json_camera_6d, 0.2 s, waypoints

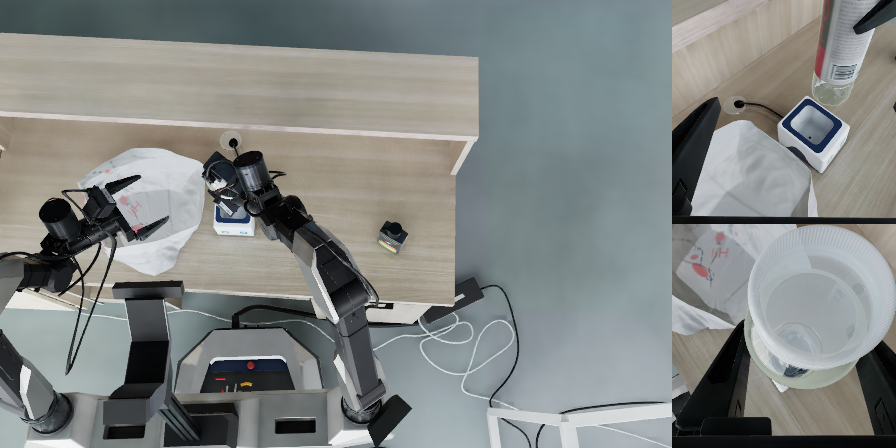R -241 -90 1276, -62 -30 72, 61 -76 21, 56. L -390 -50 1259, 78 -50 38, 60 77 -23, 106. Camera 1489, 0 -27 -96
{"right": {"position": [-0.241, -0.090, 1.276], "rotation": [-0.489, -0.573, -0.658, 0.609, -0.764, 0.213], "gripper": 0.056}, "left": {"position": [-0.390, -0.050, 1.259], "rotation": [0.179, -0.404, -0.897, 0.598, 0.769, -0.227], "gripper": 0.106}}

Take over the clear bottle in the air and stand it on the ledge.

{"right": {"position": [-0.255, -0.096, 1.264], "rotation": [-0.484, -0.539, -0.689, 0.580, -0.787, 0.208], "gripper": 0.015}, "left": {"position": [-0.339, -0.050, 1.308], "rotation": [0.178, -0.370, -0.912, 0.495, 0.835, -0.242], "gripper": 0.106}}
